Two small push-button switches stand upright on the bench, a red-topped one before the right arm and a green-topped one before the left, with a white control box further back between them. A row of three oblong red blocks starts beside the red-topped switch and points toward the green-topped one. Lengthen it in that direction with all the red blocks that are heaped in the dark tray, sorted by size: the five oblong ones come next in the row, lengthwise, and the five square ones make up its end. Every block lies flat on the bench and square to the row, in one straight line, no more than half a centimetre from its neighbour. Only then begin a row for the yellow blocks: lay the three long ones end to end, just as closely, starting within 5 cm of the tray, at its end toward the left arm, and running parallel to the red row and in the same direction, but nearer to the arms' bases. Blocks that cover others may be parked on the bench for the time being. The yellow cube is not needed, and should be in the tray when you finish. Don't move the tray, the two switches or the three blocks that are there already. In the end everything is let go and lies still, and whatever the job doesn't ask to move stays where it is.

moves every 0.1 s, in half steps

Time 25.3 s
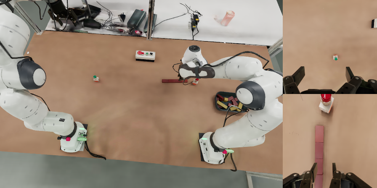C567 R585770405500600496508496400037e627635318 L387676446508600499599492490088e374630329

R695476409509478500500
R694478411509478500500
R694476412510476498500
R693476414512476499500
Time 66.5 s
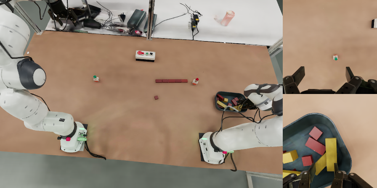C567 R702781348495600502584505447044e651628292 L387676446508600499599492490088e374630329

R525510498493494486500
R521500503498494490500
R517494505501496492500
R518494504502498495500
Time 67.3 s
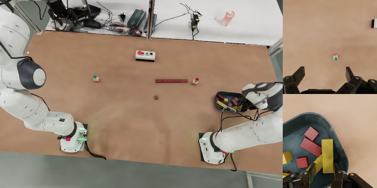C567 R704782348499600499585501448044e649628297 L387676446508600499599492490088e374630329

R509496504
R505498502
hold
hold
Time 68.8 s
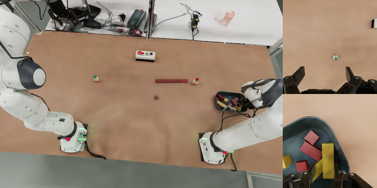C567 R705784350499600502586502448044e647630304 L387676446508600499599492490088e374630329

R514530489495500498500
R513530490
R510528491
R510528491
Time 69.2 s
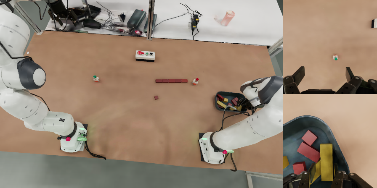C567 R705786350499600501586501448044e646631308 L387676446508600499599492490088e374630329

R510526491
R504520491
R498516490
R495514491
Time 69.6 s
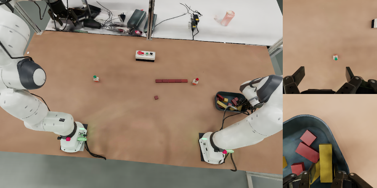C567 R705788349499600501586501448044e646631310 L387676446508600499599492490088e374630329

R497512492
R497512492
R497512492
R497512492
R497512492
R497512492
R497512492
R499510493
R500506496
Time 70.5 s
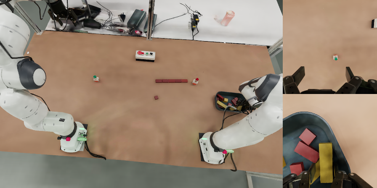C567 R705789349500600500586500448044e645632312 L387676446508600499599492490088e374630329

hold
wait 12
R499496502
R499496502
R498496504
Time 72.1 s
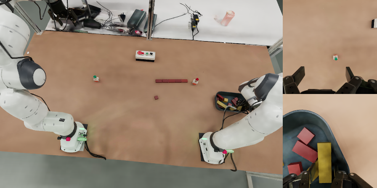C567 R705789348500600499586499448044e645632312 L387676446508600499599492490088e374630329

R497496503502498501460
R497496503502498501460
R497498501502500501460
R498500499500500500472
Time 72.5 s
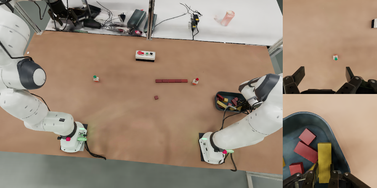C567 R705789349500600500586500449028e645632312 L387676446508600499599492490088e374630329

R499500497500500500472
R497502497500500500472
R497502497
R497502497
R497502497
hold
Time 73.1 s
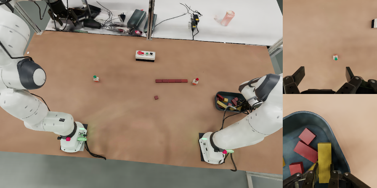C567 R705789349500600500586500449028e645632311 L387676446508600499599492490088e374630329

R491490500
R486480503
R484472506
R481468509
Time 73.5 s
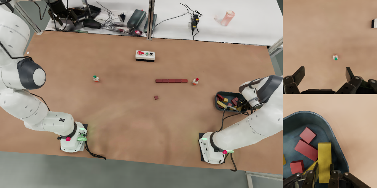C567 R705787348501600500586499449028e646631308 L387676446508600499599492490088e374630329

R477466512
R477466512
R476456516
R473444517
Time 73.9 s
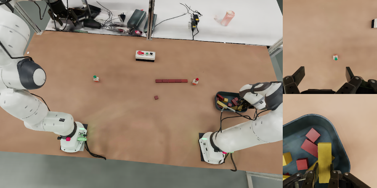C567 R703782349503600499587497450028e649628296 L387676446508600499599492490088e374630329

R468434528502504505490
R466428538504506506490
R466436564502508505490
R466444583497510501490
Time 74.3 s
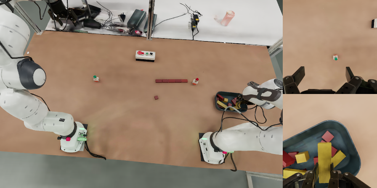C567 R696774356498600504586504449028e655628281 L387676446508600499599492490088e374630329

R454462615493512497490
R438478641489514495490
R426496658485516494490
R431516662481516487490
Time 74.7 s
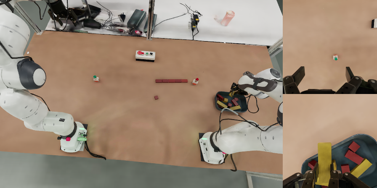C567 R682768376492599509582512444028e651628287 L387676446508600499599492490088e374630329

R446536653478514481490
R455554646478510480490
R474574620479506482490
R488590597480504485490
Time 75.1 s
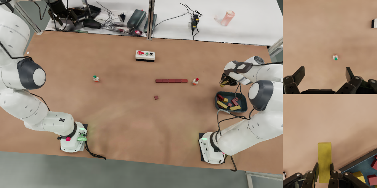C567 R672771397496600507579507439028e635631310 L387676446508600499599492490088e374630329

R507604560483504488490
R516612533486504492490
R517606516487502494490
R515598511490502493490
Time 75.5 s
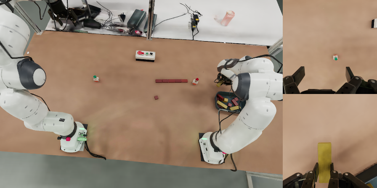C567 R672783401498600503578503437028e628638324 L387676446508600499599492490088e374630329

R510578511492500494490
R505564513493500495490
R500548509493500495490
R498536505495500498490
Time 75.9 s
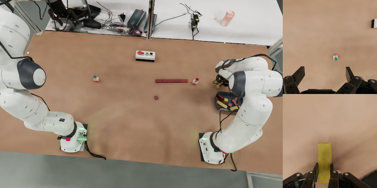C567 R672788401499600502577502437028e628641329 L387676446508600499599492490088e374630329

R498530505495500498490
R498528505495498498490
R498528504495498498490
R498528504495498498490
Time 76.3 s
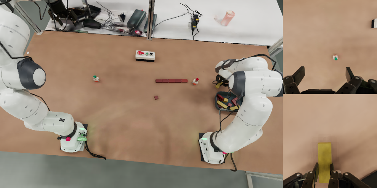C567 R672788401499600502578502437028e628642329 L387676446508600499599492490088e374630329

R498528504495500498490
R498528504495500498490
R500528504495500496490
R503526503495500496490
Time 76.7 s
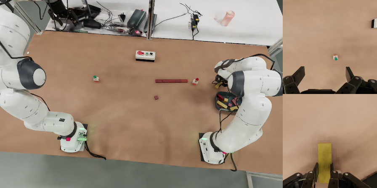C567 R672790401499600501578502437028e627643330 L387676446508600499599492490088e374630329

R505520504
R505512502
R503502503
R499496502
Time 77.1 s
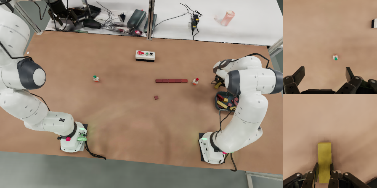C567 R673793402501600500578499437028e626645333 L387676446508600499599492490088e374630329

R498492499
R497494497
R497494497
R497494497
R497494497
R497494497
R497494497
